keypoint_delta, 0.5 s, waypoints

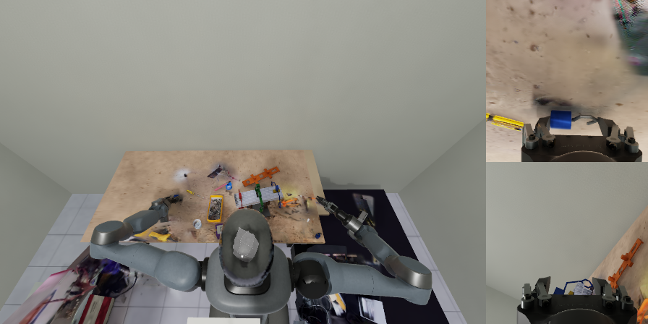R 398 1031 545, -72 -8 69, 21 93 32, 63. L -526 1241 681, -7 71 70, -99 0 -10, 71. Camera 1254, -2 78 62, 100 3 0

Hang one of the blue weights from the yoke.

R413483516461535440474458478 L555371543539550421454545434
